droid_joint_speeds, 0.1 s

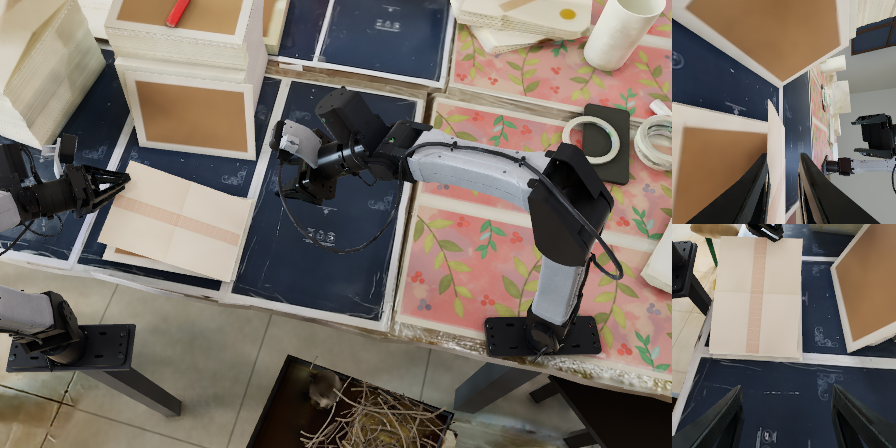R joints 55 105 80 -17 -21 -18, 243 32 166, 10 77 -63, 99 -13 0, 62. L joints 16 79 28 -8 67 -19, 274 333 104, 45 -83 -33, -7 -40 91, 24. Camera -256 -29 1026, 43 -2 -90, -3 -100 1

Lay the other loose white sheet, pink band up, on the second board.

[0.00, 0.00, 0.00, 0.00, 0.00, 0.00, 0.38, 0.00, 0.04, -0.05, 0.12, 0.01, -0.03, 0.55]
